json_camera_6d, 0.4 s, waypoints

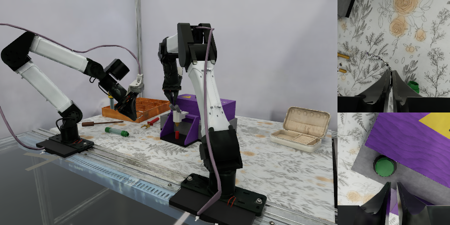R 20 -46 1007, 13 72 69, 98 2 -22, 8. L -142 18 955, 72 68 16, -27 49 -83, 4. Camera 350, -1 -97 -26
{"right": {"position": [0.020, -0.046, 1.007], "rotation": [0.171, -0.698, 0.695, 0.976, 0.025, -0.216], "gripper": 0.008}, "left": {"position": [-0.142, 0.018, 0.955], "rotation": [0.644, -0.551, -0.531, -0.271, 0.485, -0.831], "gripper": 0.004}}

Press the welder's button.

{"right": {"position": [0.012, -0.043, 1.012], "rotation": [0.169, -0.701, 0.693, 0.980, 0.045, -0.193], "gripper": 0.007}, "left": {"position": [-0.114, 0.044, 0.914], "rotation": [0.618, -0.553, -0.560, -0.277, 0.513, -0.812], "gripper": 0.000}}
